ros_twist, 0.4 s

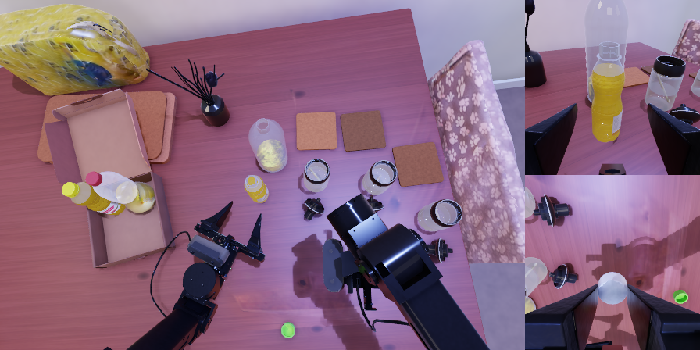R 313 -105 177, 3 4 -100, -100 1 -3, 29. L 408 127 106, 90 -40 -15, -40 -91 5, 72. Camera 298 -5 851, 25 12 -96, 1 -99 -12

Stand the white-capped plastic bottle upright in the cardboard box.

right_twist: {linear: {x: 0.003, y: -0.005, z: 0.004}, angular: {x: -0.07, y: 0.03, z: 0.06}}
right_gripper: {position: 0.000}
left_twist: {linear: {x: 0.010, y: 0.005, z: -0.001}, angular: {x: 0.07, y: -0.09, z: 0.01}}
left_gripper: {position: 0.073}
